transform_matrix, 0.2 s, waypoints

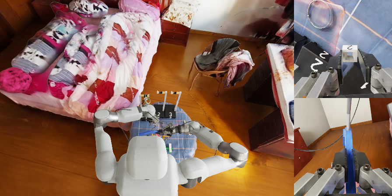R 316 -61 286, -12 99 -7, 96 10 -26, 10. L 484 -52 109, 16 -15 -97, -57 79 -22, 22. Camera -100 -13 1442, 53 2 -84, 2 -100 -1
right matrix: 0.252 0.960 -0.124 0.316 0.102 0.101 0.990 -0.061 0.962 -0.262 -0.073 0.286; gripper: 0.010
left matrix: -0.807 -0.568 0.162 0.484 -0.589 0.793 -0.155 -0.052 -0.041 -0.221 -0.974 0.109; gripper: 0.022

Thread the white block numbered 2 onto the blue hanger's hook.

right gripper: 0.000
left matrix: -0.753 -0.641 0.152 0.465 -0.655 0.704 -0.274 -0.035 0.068 -0.306 -0.950 0.166; gripper: 0.000
